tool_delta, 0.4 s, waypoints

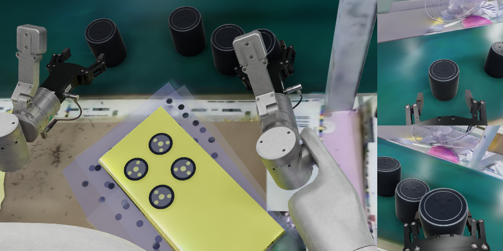R 24 738 556, -6 28 96, 95 -28 14, 70. L -325 739 594, 28 34 90, 96 0 -29, 70. Camera 832, -13 86 49, 99 15 0

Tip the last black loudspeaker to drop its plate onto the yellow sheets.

R503527540489499516459 L500500500500500500501
